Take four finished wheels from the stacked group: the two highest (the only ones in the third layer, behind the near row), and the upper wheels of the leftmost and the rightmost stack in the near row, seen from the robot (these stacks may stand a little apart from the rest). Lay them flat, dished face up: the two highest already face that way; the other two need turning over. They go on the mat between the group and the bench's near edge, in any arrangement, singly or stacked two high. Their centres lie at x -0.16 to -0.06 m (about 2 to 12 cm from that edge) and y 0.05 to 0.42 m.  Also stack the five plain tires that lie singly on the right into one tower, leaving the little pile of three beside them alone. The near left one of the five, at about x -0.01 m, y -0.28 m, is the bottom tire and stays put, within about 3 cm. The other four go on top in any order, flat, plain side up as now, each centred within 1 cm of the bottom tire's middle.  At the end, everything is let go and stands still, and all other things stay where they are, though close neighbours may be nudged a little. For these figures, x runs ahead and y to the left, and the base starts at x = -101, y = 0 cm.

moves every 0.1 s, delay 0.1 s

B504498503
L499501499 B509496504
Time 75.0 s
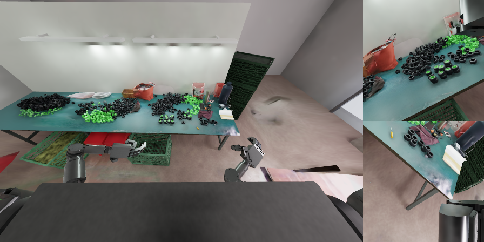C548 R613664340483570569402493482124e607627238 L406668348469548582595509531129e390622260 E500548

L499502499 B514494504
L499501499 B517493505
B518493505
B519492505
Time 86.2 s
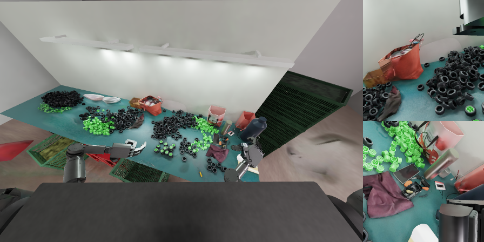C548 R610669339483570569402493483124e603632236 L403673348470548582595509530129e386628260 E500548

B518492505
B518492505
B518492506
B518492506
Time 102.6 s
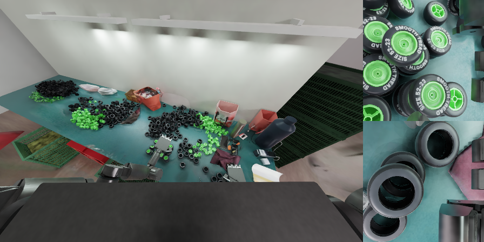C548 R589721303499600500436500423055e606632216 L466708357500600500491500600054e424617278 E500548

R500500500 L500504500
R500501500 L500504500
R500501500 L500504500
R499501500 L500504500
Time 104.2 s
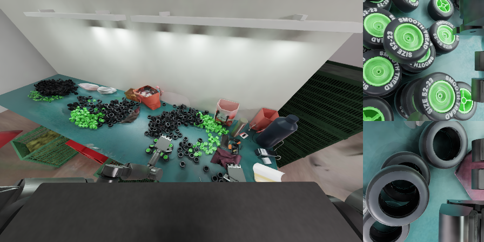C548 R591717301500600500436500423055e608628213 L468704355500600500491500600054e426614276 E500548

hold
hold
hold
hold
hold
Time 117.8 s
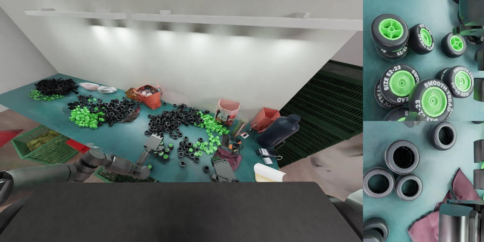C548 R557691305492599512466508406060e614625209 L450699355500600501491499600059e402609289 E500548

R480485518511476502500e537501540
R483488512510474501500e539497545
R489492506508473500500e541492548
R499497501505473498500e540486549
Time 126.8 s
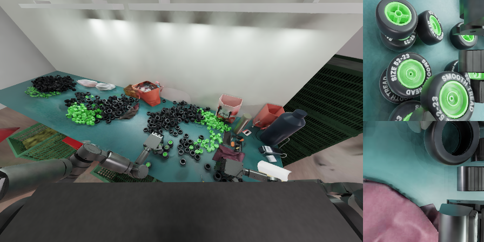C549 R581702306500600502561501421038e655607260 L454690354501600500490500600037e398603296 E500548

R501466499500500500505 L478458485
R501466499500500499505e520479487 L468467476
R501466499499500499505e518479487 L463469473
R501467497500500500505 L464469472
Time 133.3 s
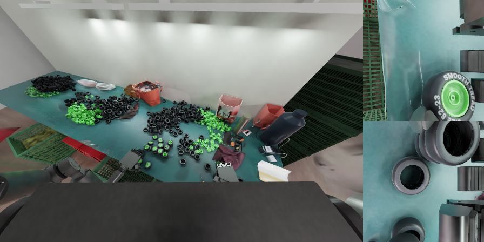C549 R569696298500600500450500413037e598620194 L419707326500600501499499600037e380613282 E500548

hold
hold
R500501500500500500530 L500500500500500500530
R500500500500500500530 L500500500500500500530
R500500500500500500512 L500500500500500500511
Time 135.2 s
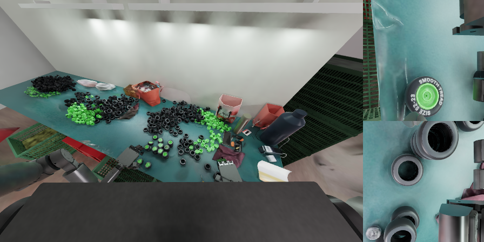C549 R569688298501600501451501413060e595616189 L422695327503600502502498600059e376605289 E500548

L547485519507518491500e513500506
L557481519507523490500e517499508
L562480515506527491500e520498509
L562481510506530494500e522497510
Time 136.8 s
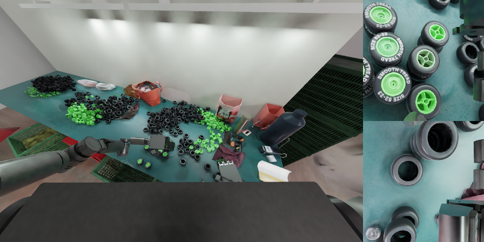C549 R569688298501600501451501413060e596616189 L470685339495600502590503543059e402599299 E500548

hold
hold
R507499496e510499498
R521499487e532497495
R531499482e549495495
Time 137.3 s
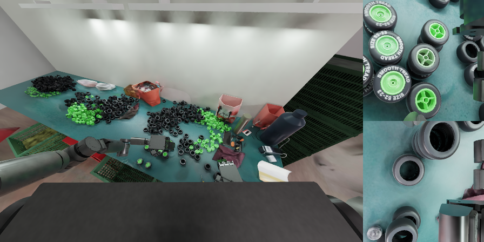C549 R573687296500600501450501413060e600616188 L470685339495600502590503543059e402599299 E500548

R526499485e541494497
R511499493e519497499
R502500499
hold
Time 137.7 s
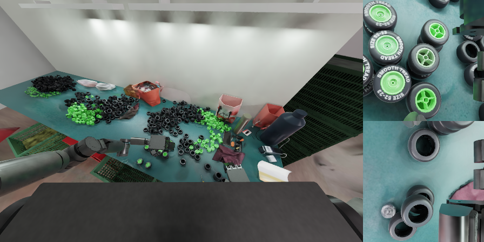C549 R579687292500600500451501413060e611615187 L470685339495600502590503543059e402599299 E500548

hold
hold
R500505500500503500496 L501505498500500500496
R501511500500507500500 L502510495
R501512501500508500500 L502512493
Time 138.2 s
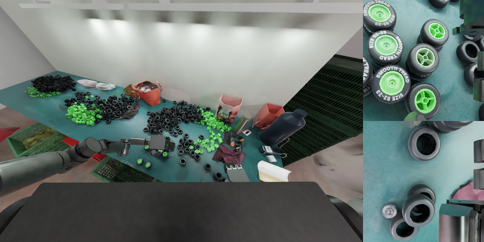C549 R580690292500600500446500416055e610615188 L471687338495600502590504543056e404601297 E500548

R500511501500504500500 L501510496
R500511501 L501508499
R500510501 L501507499
R500509501 L501506499
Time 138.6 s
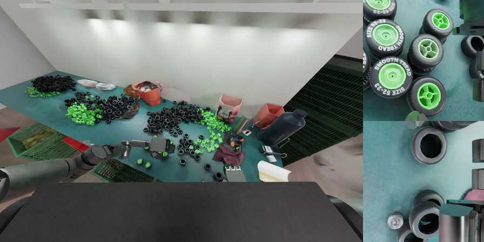C549 R579694292500600500443500418056e607618190 L471690337495600502590504543056e407607293 E500548

R500510500 L500506500
R500508500 L500505500
R500508500 L500505500
R501506500e505507504 L500504500
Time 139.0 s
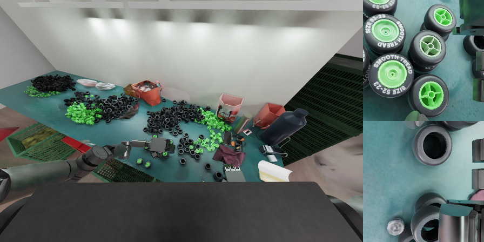C549 R578696287499600500443500418056e606619187 L470691333495600502590504543056e407608288 E500548

R501506501e506506504 L500504500
R500506500 L500504500
R500504501 L500503500
R500505500 L500503500
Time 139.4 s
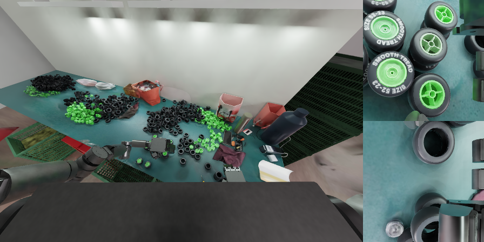C549 R578697288500600500443500418056e607620188 L470691333495600502590504543056e407608288 E500548

R500504500 L500503500
R500503500 L500503500
R500504501 L500503500
R500503500 L500502500
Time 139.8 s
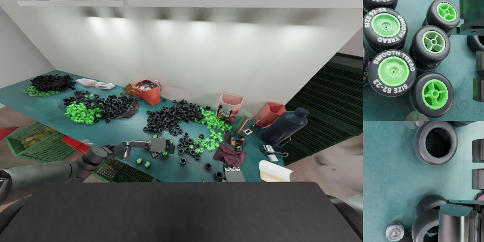C549 R578698291500600500443500418056e606620192 L470692337495600502590504543056e407609292 E500548

R500502500
R500502500 L500503500
R500503500 L500503501
R500504500 L500503500
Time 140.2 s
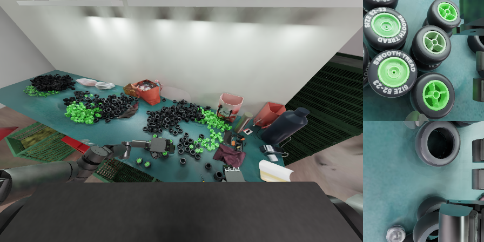C549 R579699291500600500442500418056e606621192 L470692337495600502590504543056e407609293 E500548

R500503501 L500503500
R500502501 L500503500
R500502500 L500503500
R500503500 L500503500
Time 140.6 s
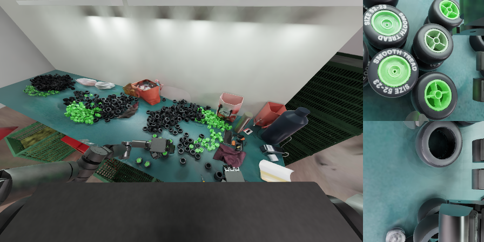C549 R578699291500600500442500418056e606621192 L470692337495600502590504543056e407609293 E500548

R500503500 L500503500
R500503500 L501503500
L500502500
hold
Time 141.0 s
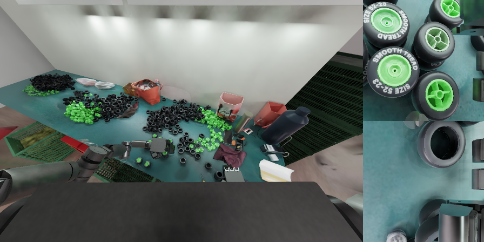C549 R579697295500600500443500418056e607619196 L470691340495600502590504543056e407607295 E500548

hold
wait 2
R500501500 L501502500
R500503500 L501503501
R500503500 L500504501
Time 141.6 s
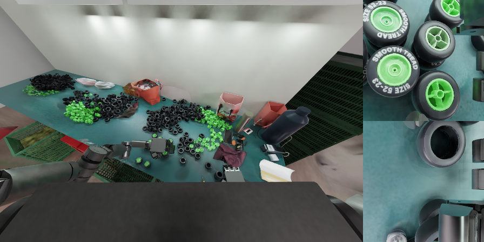C549 R579697295500600500443500418056e607619196 L470691340495600502590504543056e407607296 E500548

R501504500 L500504501
R500504500 L500503500
R500503500 L500503500
R500502500 L500503500
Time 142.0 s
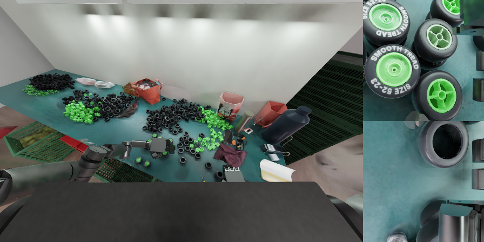C549 R579697295500600500443500418056e607619196 L470691340495600502590504543056e407607296 E500548

R500502500 L500502500
R500503500 L501503501
R500503500 L501503501
R500503500 L501503501
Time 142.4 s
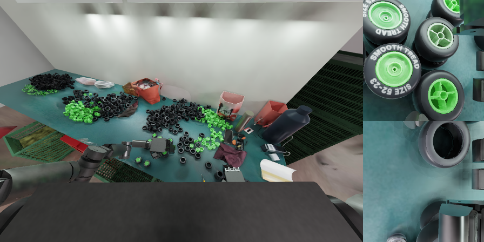C549 R581698291500600500443500418056e609620192 L472692336495600502590504543056e409608292 E500548

R500503500 L501503501
R500503500 L501503501
R500503500 L500503500
R500502500 L501502500
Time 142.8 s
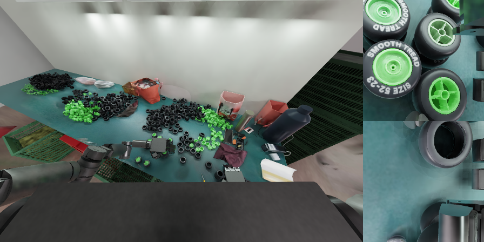C549 R581697291500600500443500418056e609620192 L473691336495600502590504543056e409608292 E500548

R500503500 L501502501
R500502500
hold
hold
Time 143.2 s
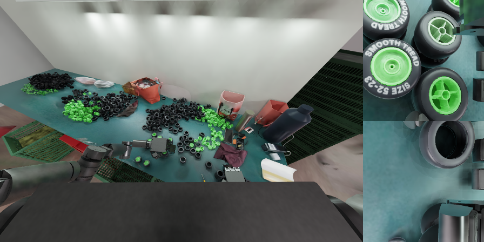C548 R579695293500600500442500418056e607617193 L472689339495600501590504542056e408605295 E500548

hold
L499501501
L499501502
L499500502
L499500502
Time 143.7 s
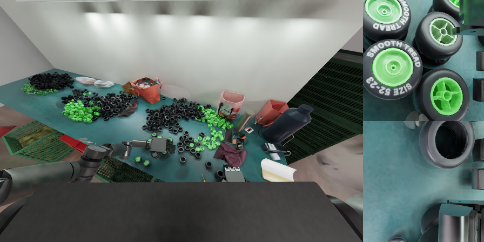C548 R579695293500600500442500418056e607617193 L471689339495600502590504543056e408605295 E500548

hold
hold
hold
hold
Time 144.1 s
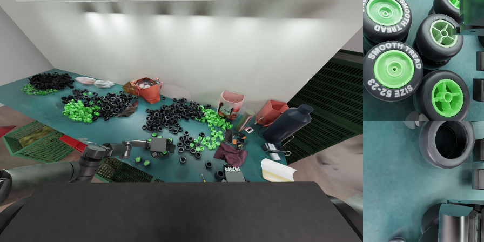C548 R579695293500600500442500418056e607617193 L471689339495600502590504543056e407605296 E500548

R499500499500500500490 L500500500500500500490
R499500499500500500490 L500500500500500500490
hold
hold
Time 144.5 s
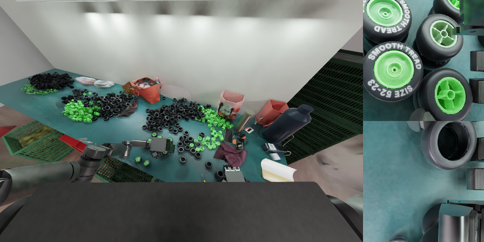C548 R579695292500600500442500418045e607617193 L471689339495600502590504543045e407605296 E500548

hold
hold
R500501499500500500490 L500501500500500500490
R500501500500500500490 L500501500500500500490
hold
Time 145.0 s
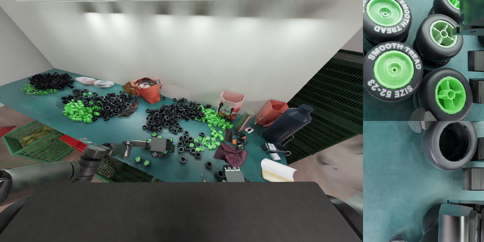C548 R579695292500600500442500418040e607617193 L471689339495600502590504543036e407605296 E500548

R500500500500500501505
R500500499500500500505
R500501500500500500506
R500501500500500500506
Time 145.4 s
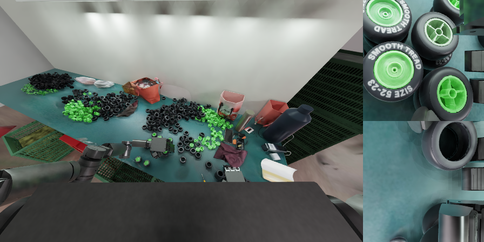C548 R579695292500600500442500418040e607616193 L471689339495600502590504543037e407604295 E500548

R500500500500500500506
R501495500500500500506 L501495498
R503490499500500500506 L503490495
R502473499500500500506 L502480496
R501459500500500500506 L501474498
R500454500500500501506 L500471500
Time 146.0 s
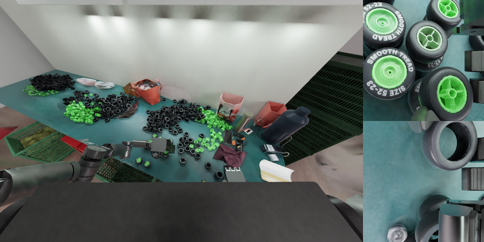C549 R580691295500600501443501418040e608616193 L472687340495600502590503543037e404603298 E500548

R499455499500500500506e499484476 L500470500e435460529
R499476498500500501506e499496484 L493483500e455473521
R499497498499501502506 L493495499e484490507
R500501500499500500506 L498500500
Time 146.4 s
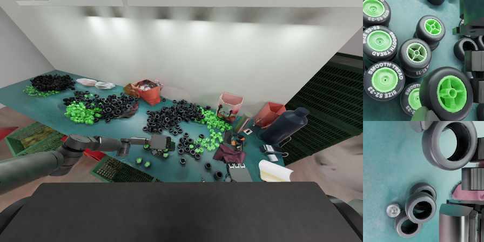C549 R579683290500600500443500418039e607614184 L471683338495600502590504543037e391597301 E500548

R500500500500500500506
R500500500500500500506
R500500500500500500506
R500501500500500500506
R500501500500500500506 L501499500e499500500
R500500500500500500506 L503497500498498498500e499500500
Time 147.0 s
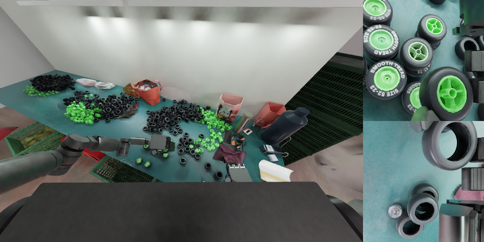C549 R579683290500600500443500418039e606614184 L472683337495600502590504543037e391597301 E500548

R500500500500500500506 L506493500495495496500e499500500
R500501500500500500506 L509489501493493494500e497500500
R500501500500500500506 L511486501490492493500e497500500
R500500500500500500506 L512483501488490491500e496500500
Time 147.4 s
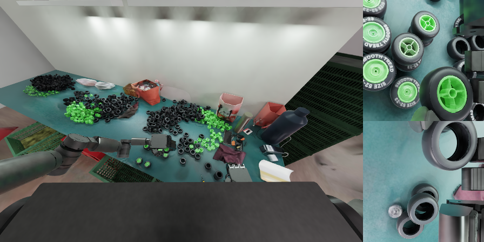C549 R579683290500600500443500418039e606614184 L476679337503600492587502550037e390597301 E500548

R500500500500500500506 L513480501486489490500e495500500
R500500500500500500506 L513478502484488489500e495500499
R500501500500500500506 L513476504482486487500e495500499
R500501500500500500506 L512475504479485486500e494500499
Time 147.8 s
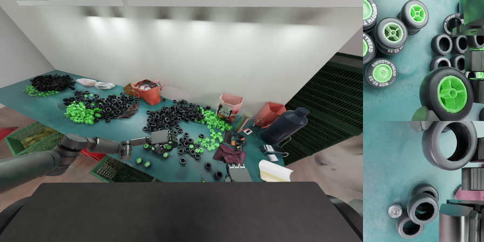C549 R579683290500600500443500418039e606614184 L482669337523593471576501565037e388597300 E500548

R500500500500500500506 L510474505477485486500e493499499
R500500500500500500506 L508473506476485485500e493499499
R500501500500500500506 L506474506475484484500e493499499
R500501500500500500506 L505475506473484484500e493499499
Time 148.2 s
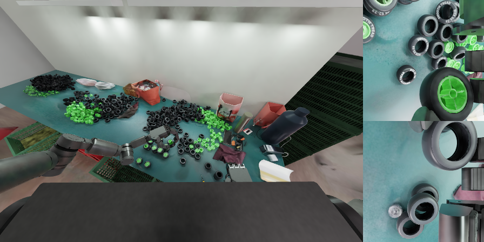C549 R579683290500600500443500418039e606614184 L486657339551569449561512578037e385596300 E500548

R500500500500500500506 L502477506471485483500e492499499
R500500500500500500506 L500479505470485483500e492499499
R500500500500500500506 L498482504470485483500e492499499
R500500500500500500506 L497484503469486483500e492499499
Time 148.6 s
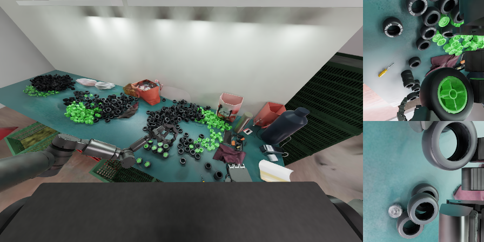C549 R579683290500600500443500418039e606614184 L486648341576528441549534580037e382595300 E500548

R500501500500500500506 L496487502468486484500e492498499
R500501500500500500506 L495490499468487484500e492498499
R500500500500500500506 L494492496469488484500e492499498
R500500500500500500506 L494495493470489485500e492499498
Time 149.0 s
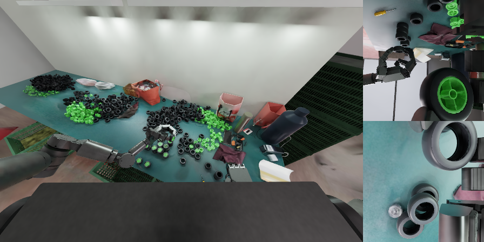C549 R579683290500600500443500418039e606614184 L484642341588482455546558567037e379595299 E500548

R500501500500500500506 L495496491470489486500e493498499
R500501500500500500506 L495498489471490488500e493498499
R500500500500500500506 L495499487472491488500e493498498
R500500500500500500506 L496499485474492489500e493499498
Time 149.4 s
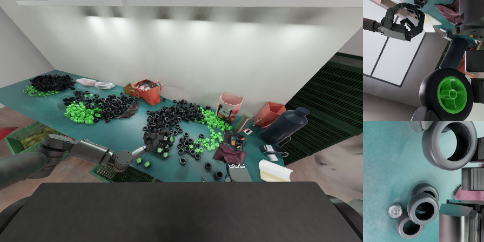C549 R579683290500600500443500418039e606614184 L482641336585450483551573545037e376594298 E500548

R500500500500500500506 L497499483476493490500e494499499
R500500500500500500506 L498499483477494491500e495498499
R500501500500500500506 L498500483479495493500e495499499
R500501500500500500506 L498500484482495494500e496499499
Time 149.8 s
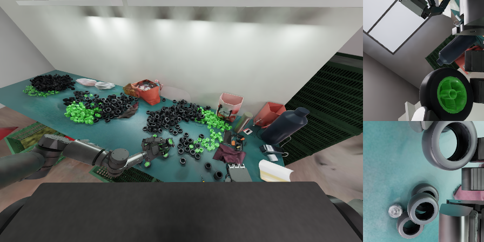C549 R579683290500600500443500418039e606614184 L481641329578439510558578524037e373593298 E500548

R500500500500500500505 L499499486485496495500e497500499
R500500500500500500506 L500499488489497496500e498500499
R500500500500500500506 L499500492492498497500e498500500
R500500500500500500506 L499500495495499499500e498499500
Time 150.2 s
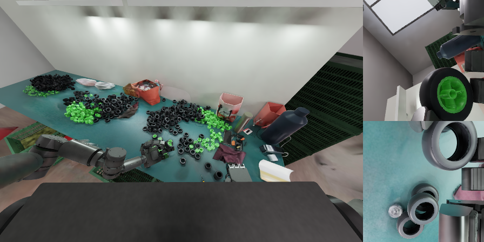C549 R579683290500600500443500418039e606614184 L481640324573437525562577514037e372593298 E500548

R500501500500500500506 Le499500500
R500501500500500500506
R500500500500500500506
R500500500500500500506
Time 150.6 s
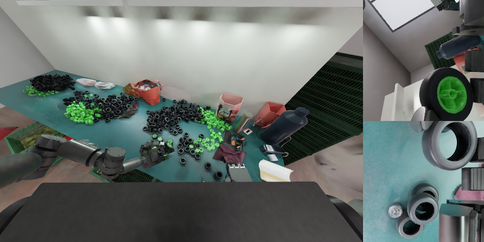C549 R579683290500600500443500418039e605615185 L481640323573437526562577512037e372593298 E500548

R500501500500500500506
R488503507500498500506e495507507
R464507520500493500506e487518519
R458506524500491500506e485519522
R478502514501496501506e492510512
R495500504501500501506
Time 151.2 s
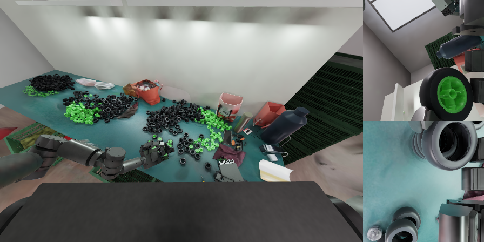C549 R567685298499600500450500413039e602619190 L480640323573437526562577512037e372593298 E500548

R500501500500500500506
R500500500500500500506
R500500500500500500506
R500501500500500500506
R500503499500500500506
R500503500500500500506
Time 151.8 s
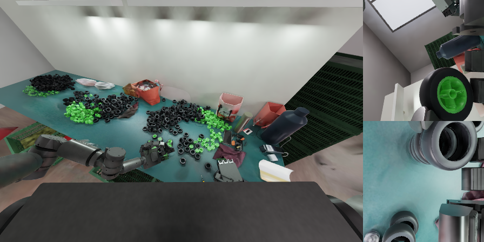C549 R567685297499600500450500414039e602620190 L481640323573437526562577512037e372593298 E500548

R500503500500500500505
R500502500500500500505
R500502500500500500506
R500503500500500500506
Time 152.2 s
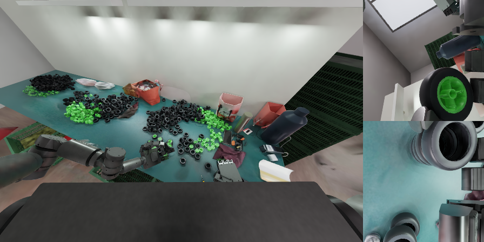C549 R567686297499600500450500414039e602620191 L481640323573437526562577512037e372593298 E500548

R500503500500500499506
R500503500500500500506
R500503500500500500506
R500501500500500500506
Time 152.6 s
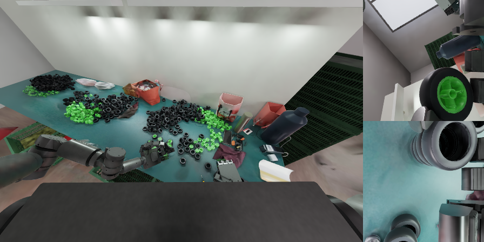C549 R566687297499600500450500414039e602620191 L481640323573437526562577512037e372593298 E500548

R500500500500500500506
R500501500500500500506
R500501500500500500506e504502502
R500500500500500500506
R500500500500500500506
